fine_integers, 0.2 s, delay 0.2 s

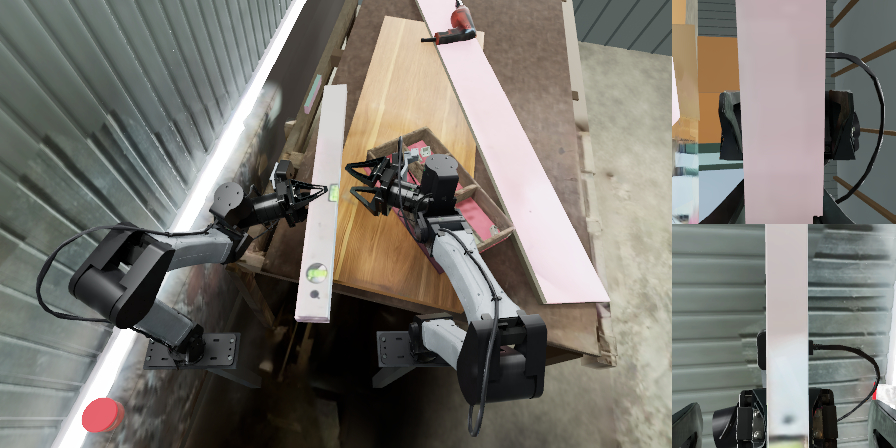R 300 -103 312, 47 87 -16, -3 -16 -99, 77. L 274 -35 297, 21 -97 14, 4 15 99, 23. Camera -145 -45 922, 48 -2 -87, -1 -100 2
30035,-10299,31191,-17038,3793,-4000,7704,27357,-3459,29705,14163,1990,1194,2297

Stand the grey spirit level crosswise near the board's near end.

30063,-10133,31150,-17035,3770,-3939,7644,27354,-3458,29899,14117,1906,1270,0
